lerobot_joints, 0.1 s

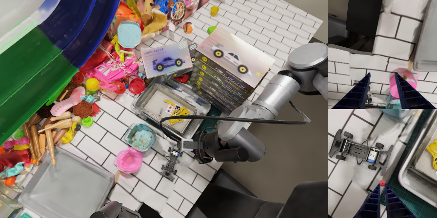R joints -54 -57 84 -128 -29 62 -32, 271 -102 49, 31 26 -92, 64 -77 0, 11. L joints -50 67 -52 -117 71 84 -80, 314 219 126, 0 2 -100, 94 33 1, 51. Camera 310 38 771, 22 -26 -94, -76 -66 1
{"right_j1.pos": -54.4, "right_j2.pos": -56.7, "right_j3.pos": 84.5, "right_j4.pos": -127.9, "right_j5.pos": -29.4, "right_j6.pos": 62.1, "right_j7.pos": -32.5, "right_grip.pos": 11, "left_j1.pos": -49.8, "left_j2.pos": 66.7, "left_j3.pos": -51.9, "left_j4.pos": -117.2, "left_j5.pos": 71.0, "left_j6.pos": 83.8, "left_j7.pos": -79.7, "left_grip.pos": 49}

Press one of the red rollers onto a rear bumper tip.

{"right_j1.pos": -54.5, "right_j2.pos": -56.6, "right_j3.pos": 84.4, "right_j4.pos": -127.8, "right_j5.pos": -29.4, "right_j6.pos": 62.0, "right_j7.pos": -32.5, "right_grip.pos": 0, "left_j1.pos": -49.7, "left_j2.pos": 66.7, "left_j3.pos": -51.9, "left_j4.pos": -117.2, "left_j5.pos": 71.0, "left_j6.pos": 83.8, "left_j7.pos": -79.7, "left_grip.pos": 50}
